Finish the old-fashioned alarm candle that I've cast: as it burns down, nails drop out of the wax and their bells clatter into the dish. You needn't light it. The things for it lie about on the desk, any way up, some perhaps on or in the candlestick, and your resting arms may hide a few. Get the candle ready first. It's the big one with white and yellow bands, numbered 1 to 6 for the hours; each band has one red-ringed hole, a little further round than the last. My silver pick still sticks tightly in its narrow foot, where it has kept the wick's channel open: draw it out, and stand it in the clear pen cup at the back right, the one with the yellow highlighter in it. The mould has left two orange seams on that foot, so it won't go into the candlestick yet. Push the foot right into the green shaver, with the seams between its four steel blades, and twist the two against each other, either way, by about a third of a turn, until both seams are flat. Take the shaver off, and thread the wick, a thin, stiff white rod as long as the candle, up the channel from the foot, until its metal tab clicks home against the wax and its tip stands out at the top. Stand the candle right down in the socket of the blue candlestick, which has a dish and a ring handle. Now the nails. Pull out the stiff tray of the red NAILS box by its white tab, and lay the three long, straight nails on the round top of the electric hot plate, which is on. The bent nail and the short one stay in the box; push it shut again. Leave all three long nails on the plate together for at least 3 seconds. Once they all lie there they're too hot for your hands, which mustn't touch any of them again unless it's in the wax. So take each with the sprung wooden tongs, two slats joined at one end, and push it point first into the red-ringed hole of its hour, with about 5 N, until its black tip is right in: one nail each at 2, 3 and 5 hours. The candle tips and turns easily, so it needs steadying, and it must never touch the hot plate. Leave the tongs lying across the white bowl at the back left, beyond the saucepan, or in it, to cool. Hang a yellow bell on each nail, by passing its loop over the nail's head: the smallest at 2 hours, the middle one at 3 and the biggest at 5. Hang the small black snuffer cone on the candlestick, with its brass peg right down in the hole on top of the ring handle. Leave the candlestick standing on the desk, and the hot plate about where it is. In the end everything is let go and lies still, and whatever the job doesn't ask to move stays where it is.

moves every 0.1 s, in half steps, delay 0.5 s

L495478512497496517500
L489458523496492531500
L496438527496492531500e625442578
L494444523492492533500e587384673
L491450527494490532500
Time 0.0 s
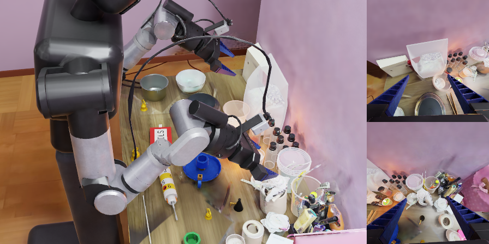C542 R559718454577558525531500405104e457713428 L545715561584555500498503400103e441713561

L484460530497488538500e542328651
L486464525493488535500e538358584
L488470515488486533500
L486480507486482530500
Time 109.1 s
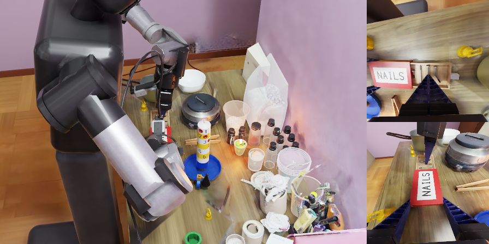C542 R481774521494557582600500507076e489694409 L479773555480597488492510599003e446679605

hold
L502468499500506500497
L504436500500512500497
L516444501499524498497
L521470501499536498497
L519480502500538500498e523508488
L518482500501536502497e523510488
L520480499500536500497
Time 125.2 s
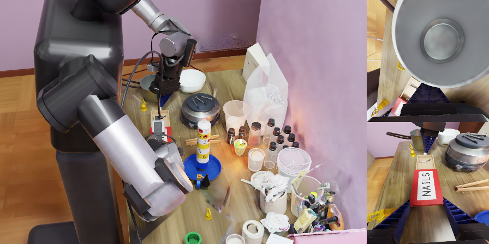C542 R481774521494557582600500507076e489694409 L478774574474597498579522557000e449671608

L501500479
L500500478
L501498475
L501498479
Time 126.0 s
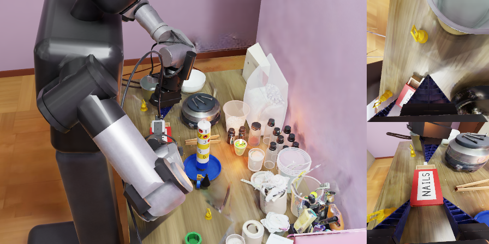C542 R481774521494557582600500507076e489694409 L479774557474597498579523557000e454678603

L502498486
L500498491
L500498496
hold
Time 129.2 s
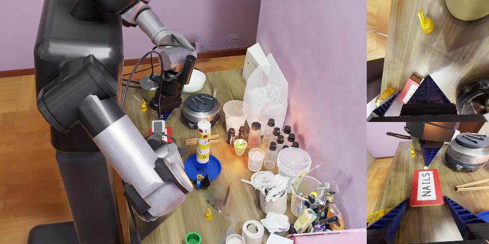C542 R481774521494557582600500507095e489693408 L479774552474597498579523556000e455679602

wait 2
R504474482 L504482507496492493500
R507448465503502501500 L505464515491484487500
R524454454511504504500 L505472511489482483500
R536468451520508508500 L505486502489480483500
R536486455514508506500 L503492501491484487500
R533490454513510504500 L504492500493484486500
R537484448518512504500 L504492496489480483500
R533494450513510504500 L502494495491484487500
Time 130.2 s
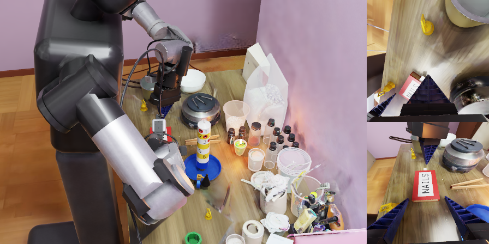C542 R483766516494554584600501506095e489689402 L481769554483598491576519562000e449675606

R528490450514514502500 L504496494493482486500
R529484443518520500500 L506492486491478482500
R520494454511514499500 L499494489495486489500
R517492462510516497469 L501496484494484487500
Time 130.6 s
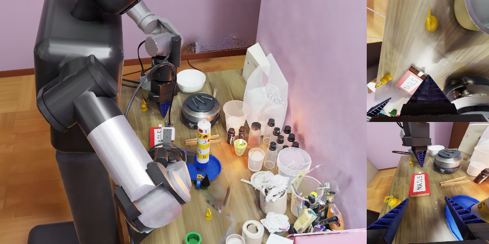C542 R491762506498542591600505499095e485684394 L482767554497598481569516571000e441670610

R520482456513524495469 L511494477492474479500
R519486453512530496482 L503496467492472479500e438536484
R515482463509530496500 L508496458493472481500e433554473
R512478476509530496500 L513498455494468483500
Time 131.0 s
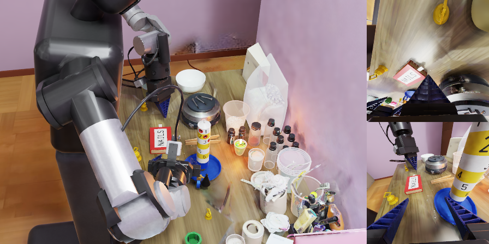C542 R496760496507532594599506490095e476684387 L483766552509597477561513578000e433668611

R512478485508530494500 L519498453495468485500
R513478494506530495500 L524500450496466488540
R513476498505530497500 L535502449499464489540
R514474502505530497500 L545504451502464495528
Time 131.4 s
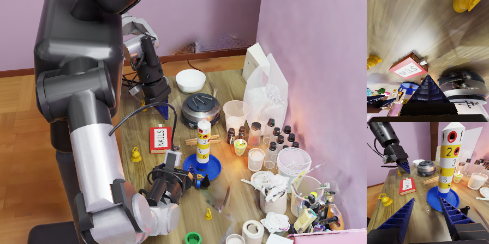C542 R500756488526524593596503472065e463685383 L486765546529593477545508589000e423674608

R516476505503530496500 L551508459504466503508e517596391
R509484504502520499500 L537504475501480502500e515558428
R511484508502518499500 L542504486502480504500
R514484511501520497500 L553508494504476509500
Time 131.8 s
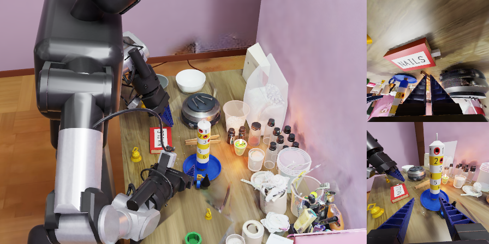C542 R503751486547518586588501452065e447689383 L492765537544589485522506597031e415691595

R513482512504520498500 L556504487504480507500
R511486508502516499500 L544504498504484507500
R508488507501512502500 L537504502503488505500e535518458
R505490506500510500500 L530502503501490506500e527514464
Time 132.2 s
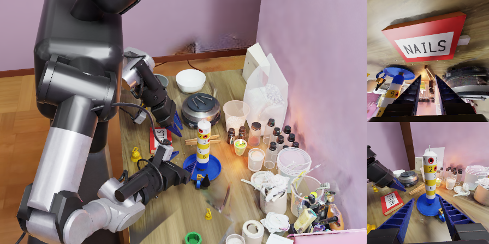C542 R505748488561516578579499438065e432693389 L500767531543590495503504600039e419706578

R505492506500508500500 L523504502501490506500
R504496504500506500500 L521502503502494504500
R505494502502506499500 L514502502501494502500
R503496501 L512500501499494503500
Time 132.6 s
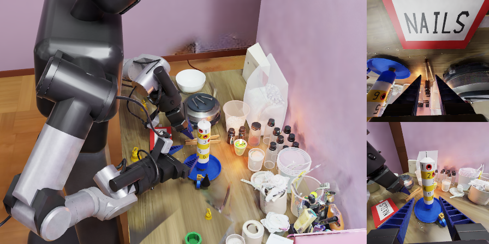C542 R507744490570515570571500430065e422695397 L510767530539592502491502600039e429711569

R503498501500504500500 L512500501
R504496503 L513500500502496504500
R502496504500504500500 L511502499
L511500499
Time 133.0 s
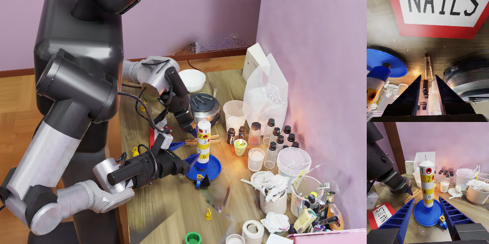C542 R508743492573514567567501426065e417696401 L514768530536593504486501599039e434713564

L504502500
Le509498504
Le509498504
hold
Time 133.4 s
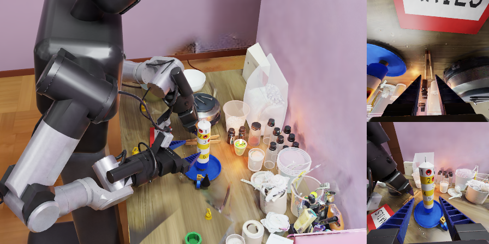C542 R509742492575514565566501425065e416697404 L517768531534594506484500599039e436713563

hold
hold
L505512502
L508520503
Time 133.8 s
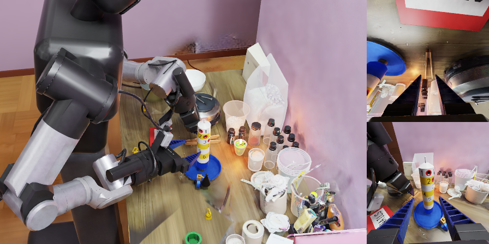C542 R509742492575514565565501424065e415697405 L517768531534594506483500599039e438713563

L504522504
L504514503
L504512503
L505512502
L504512500
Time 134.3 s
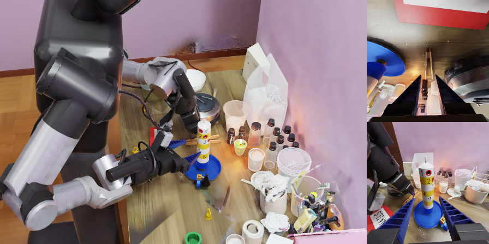C542 R509742492575514565565501424065e415697405 L518770531534594506483500599039e438713563

L504512500
L504512500
L503510501
L502504499500498500475
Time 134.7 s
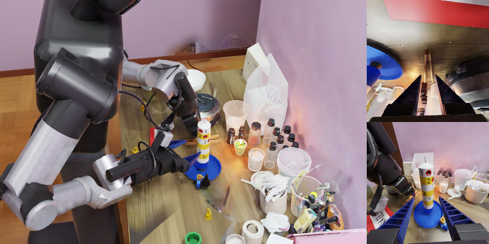C542 R509742492575514565565501424065e415697405 L519773531534594506483500599039e438713563

L502502499500498500475
L500500500500500500486
hold
hold
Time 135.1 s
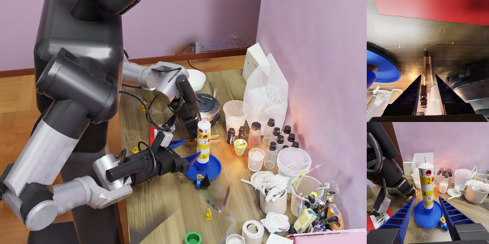C542 R509742492575514565565501424065e415697405 L520775532534594506483500599039e439713563

hold
hold
hold
hold
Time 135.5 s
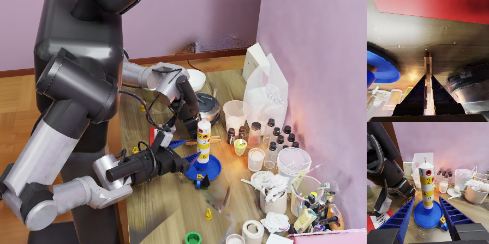C542 R509742492575514565565501424065e415697405 L520775531534594506483500599016e439713562

hold
R506500504 L496470502
R510502506 L494440501499500498500
R509500504 L500448500
R509502504 L478466509499508485500
R510502506 L451470518499514476500
R509502504 L444480513498514483500
R509504504 L450476516496518484500
R510504506 L448472526496522479500e396448559
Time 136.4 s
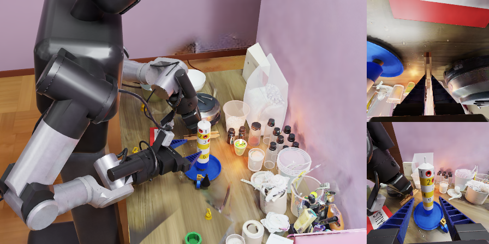C542 R510742493575514565565501424065e415698405 L519768531535594506483500599016e435712565

R510502506 L454480523497518486500e412452544
R509502504 L461478533498522492500
R507502505 L463470546497532495500
R504502504 L479478538501520497500
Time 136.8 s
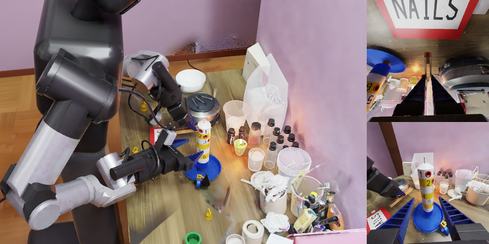C542 R512743494575514565565500424065e416699406 L510762535549587499495504600016e421707575

R506502504 L494480537503520505500
R507502505 L494476541501532511500
R507502505 L513472556509532513500e567406580
R507502505 L517478552510530520500e580422556
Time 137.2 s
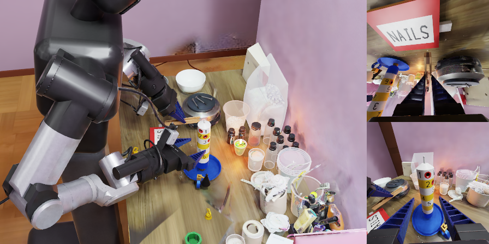C542 R513743495575514565565501424065e417700408 L500757541554583486515507599016e410694589

R510504506 L526478547513528521500
R510502506 L531478549515524521500
R507502505 L530480541516524523500
R507502505 L531482540518522522500
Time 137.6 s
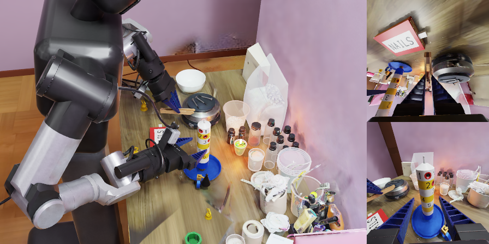C542 R514743496575514565565501424065e418701409 L497754549542588478533508594016e416677605

R508502507 L530482537519520524500
R508502507 L530482532519520524500
R508502507 L530480528522520522500
R507502505 L526482525524518521500
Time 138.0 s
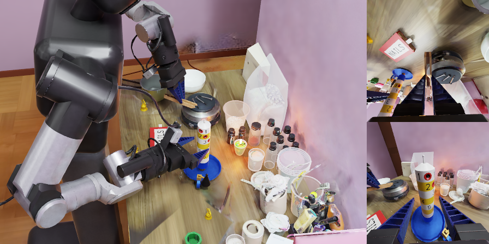C542 R516743497575514565565501424065e418702410 L501750557521596480550507586016e433667611

R506502504 L518488513513510512500
R506502504 L514488511512508510500
R506502504 L508488516519512515500
R504502504 L514486511517512512500
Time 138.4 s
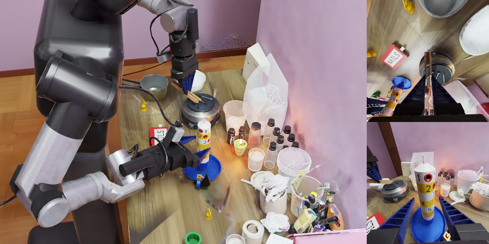C542 R517744499575514565565501424065e419703411 L505746565500600494562505579016e449667609

L510494506509506504500
R503502501 L506504504506502504500e521478496
R504502503 L504510504506504504500e522476495
R504502503 L506508508506504504500
